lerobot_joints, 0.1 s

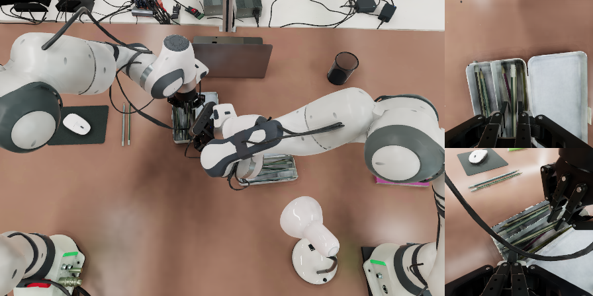R joints 34 53 31 -104 39 199 -62, 422 115 36, 30 61 -74, 91 -43 1, 1. L joints -28 39 -9 -102 10 140 -43, 535 148 28, 0 0 -100, 2 -100 0, 18. Camera -23 14 965, 39 0 -92, 3 -100 1
{"right_j1.pos": 33.9, "right_j2.pos": 52.8, "right_j3.pos": 31.5, "right_j4.pos": -104.2, "right_j5.pos": 39.3, "right_j6.pos": 199.2, "right_j7.pos": -62.4, "right_grip.pos": 1, "left_j1.pos": -27.9, "left_j2.pos": 39.1, "left_j3.pos": -8.7, "left_j4.pos": -102.1, "left_j5.pos": 10.0, "left_j6.pos": 139.9, "left_j7.pos": -43.3, "left_grip.pos": 20}

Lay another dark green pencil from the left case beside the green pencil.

{"right_j1.pos": 33.8, "right_j2.pos": 52.3, "right_j3.pos": 31.5, "right_j4.pos": -105.3, "right_j5.pos": 39.8, "right_j6.pos": 198.9, "right_j7.pos": -62.4, "right_grip.pos": 0, "left_j1.pos": -27.9, "left_j2.pos": 39.1, "left_j3.pos": -8.7, "left_j4.pos": -102.1, "left_j5.pos": 10.0, "left_j6.pos": 139.9, "left_j7.pos": -43.3, "left_grip.pos": 21}
